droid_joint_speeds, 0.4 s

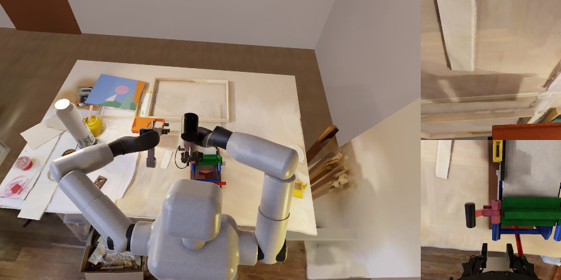R joints 148 -1 -125 -87 -131 35 -69, 333 46 219, 5 0 -100, 9 -100 0, 29. L joints -113 51 124 -100 47 -17 -42, 581 236 99, 70 -2 -72, 2 100 0, 7. Camera -195 -36 1152, 57 1 -82, 6 -100 3

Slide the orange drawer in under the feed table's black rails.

[0.00, 0.00, 0.00, 0.00, 0.00, 0.00, 0.00, 0.58, -0.19, 0.01, -0.08, 0.02, -0.16, -0.21, -0.09, 1.00]
